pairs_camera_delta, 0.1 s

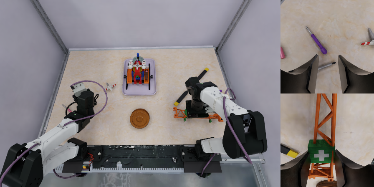R 271 111 843, 24 50 83, -5 86 -50, 44. L -304 28 867, -38 -50 78, 89 -41 17, 38. Camera 855, -2 -49 -87

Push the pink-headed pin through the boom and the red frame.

R: grip=-44 | L: position x=-44 y=+25 z=-2 rotation rx=-4.1 ry=-3.6 rz=-8.5 grip=-1
